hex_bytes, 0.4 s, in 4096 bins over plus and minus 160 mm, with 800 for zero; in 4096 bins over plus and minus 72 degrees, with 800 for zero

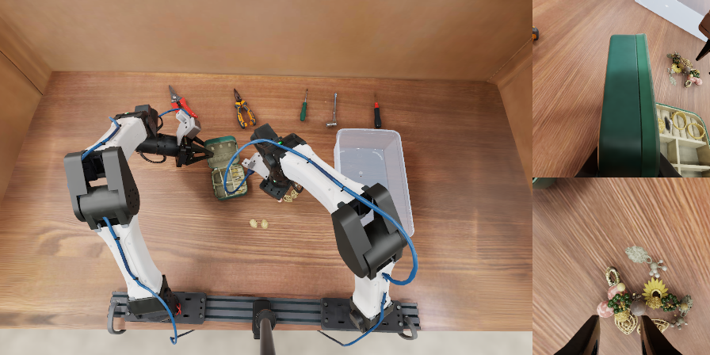R 34 803 288, -2 100 3, 56 -1 83, 26. L -167 775 390, 88 46 8, 26 -35 -90, 23. Camera 857, 0 93 37, 100 0 0

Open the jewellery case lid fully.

800800800800800800BAD8146F67F383480782146B
